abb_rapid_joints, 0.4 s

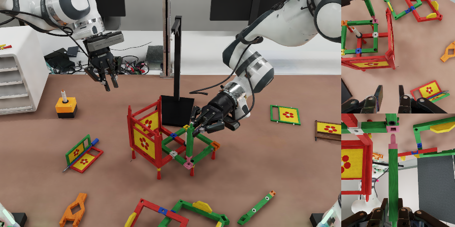R joints 57 18 -25 -132 79 91 28, 230 -80 214, -66 71 -25, -73 -68 0, 16. L joints -31 -2 -1 -122 -24 113 119, 386 199 289, -30 -29 -91, -67 74 -2, 26. Camera -502 0 817, 81 -1 -59, 0 -100 1
T_ROB_R: MoveAbsJ [56.6,17.8,-25.0,-132.5,79.0,91.1,28.0], vmax, fine, tool0;
T_ROB_R: g_MoveTo 16.0;
T_ROB_L: MoveAbsJ [-30.6,-2.3,-1.1,-122.5,-24.0,112.9,118.8], vmax, fine, tool0;
T_ROB_L: g_MoveTo 25.9;

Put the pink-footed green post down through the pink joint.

T_ROB_R: MoveAbsJ [56.5,20.2,-24.7,-131.1,78.7,90.7,26.9], vmax, fine, tool0;
T_ROB_R: g_MoveTo 0.0;
T_ROB_L: g_MoveTo 26.3;
